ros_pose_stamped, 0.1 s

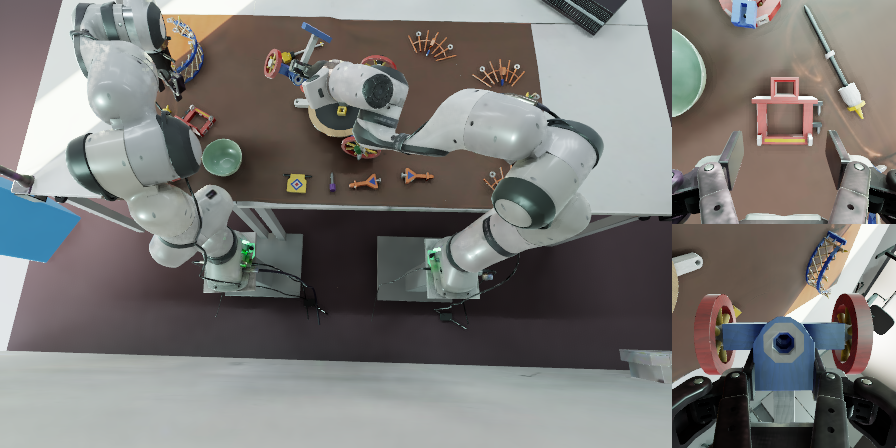R 428 132 327, 59 57 -58, -9 76 65, 41. L 434 552 197, -23 11 -97, 49 87 -2, 66. Camera -219 11 1142, 25 1 -97, 3 -100 0
right_pose: {position: {x: 0.4283, y: 0.1322, z: 0.3268}, orientation: {x: 0.066, y: 0.886, z: 0.342, w: 0.306}}
right_gripper: {position: 0.0411}
left_pose: {position: {x: 0.4340, y: 0.5522, z: 0.1970}, orientation: {x: -0.253, y: -0.959, z: -0.024, w: 0.128}}
left_gripper: {position: 0.0656}

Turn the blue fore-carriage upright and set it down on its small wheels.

right_pose: {position: {x: 0.4412, y: 0.1600, z: 0.2983}, orientation: {x: 0.168, y: 0.884, z: 0.356, w: 0.252}}
right_gripper: {position: 0.0003}
left_pose: {position: {x: 0.4330, y: 0.5522, z: 0.1969}, orientation: {x: -0.254, y: -0.959, z: -0.025, w: 0.127}}
left_gripper: {position: 0.0657}
